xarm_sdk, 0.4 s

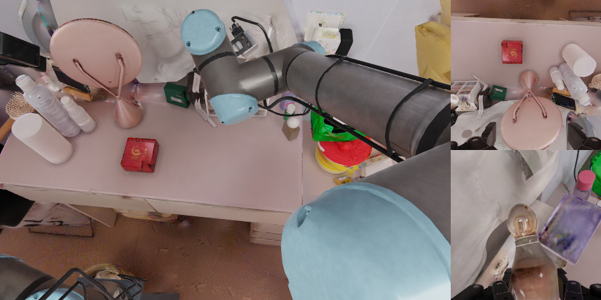R 584 33 137, 39 -14 -91, -78 -58 -24, 54. L 371 358 432, 47 -2 -88, 2 100 -1, 88. Camera 74 4 771, 43 5 -90, 6 -100 -3
right.set_servo_cartesian([584.4, 33.4, 137.1, -165.3, -19.5, -58.6])
right.set_gripper_position(519)
left.set_servo_cartesian([371.2, 357.5, 432.1, -179.3, 28.0, 179.1])
left.set_gripper_position(850)

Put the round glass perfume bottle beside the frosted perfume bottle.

right.set_servo_cartesian([578.5, 37.1, 177.4, -165.5, -19.5, -58.5])
right.set_gripper_position(132)
